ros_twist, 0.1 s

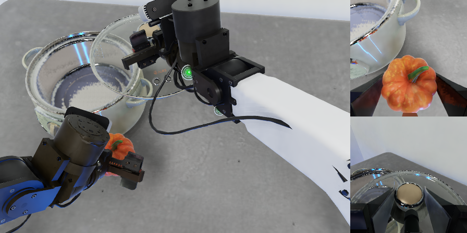R 507 65 233, 74 58 -34, 62 -79 0, 46. L 325 114 92, 65 -16 -75, -24 -97 0, 77. Camera 75 -28 604, 56 6 -83, 10 -99 0

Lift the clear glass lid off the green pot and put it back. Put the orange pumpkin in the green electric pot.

right_twist: {linear: {x: 0.001, y: -0.092, z: -0.007}, angular: {x: -0.03, y: 0.02, z: -0.04}}
right_gripper: {position: 0.016}
left_twist: {linear: {x: 0.028, y: 0.003, z: 0.169}, angular: {x: -0.05, y: -0.02, z: 0.06}}
left_gripper: {position: 0.042}
